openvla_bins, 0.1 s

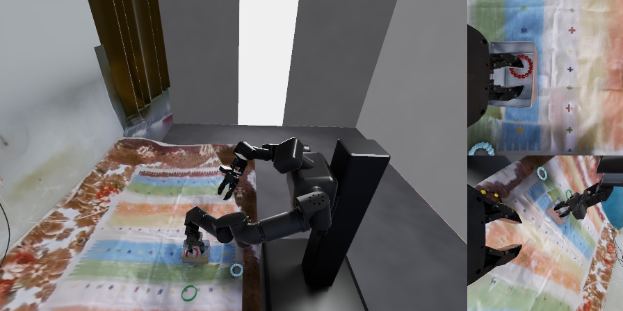R -74 266 1414, -47 88 13, -60 -42 68, 30. L -208 547 1256, 0 77 63, 100 1 -2, 16. Camera 1173, 0 -84 -54

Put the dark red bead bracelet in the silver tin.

128 128 128 128 128 128 92 127 120 122 128 128 128 74
